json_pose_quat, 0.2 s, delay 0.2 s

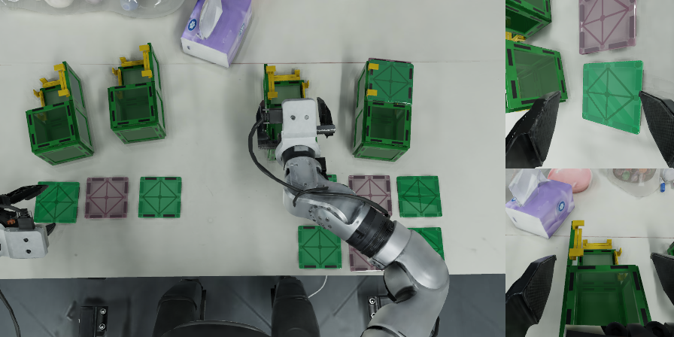R 413 -71 115, 90 8 -42, 10 -100 1, 85. L 237 331 47, 56 -43 -71, -80 -4 -60, 67. Camera 123 -20 860, 24 1 -97, 4 -100 0
{"right": {"position": [0.413, -0.071, 0.115], "rotation": [0.020, -0.842, -0.044, -0.538], "gripper": 0.085}, "left": {"position": [0.237, 0.331, 0.047], "rotation": [0.070, -0.616, 0.688, -0.377], "gripper": 0.067}}

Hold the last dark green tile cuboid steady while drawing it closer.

{"right": {"position": [0.413, -0.072, 0.116], "rotation": [0.023, -0.843, -0.041, -0.536]}, "left": {"position": [0.224, 0.340, 0.076], "rotation": [0.070, -0.617, 0.690, -0.372], "gripper": 0.068}}
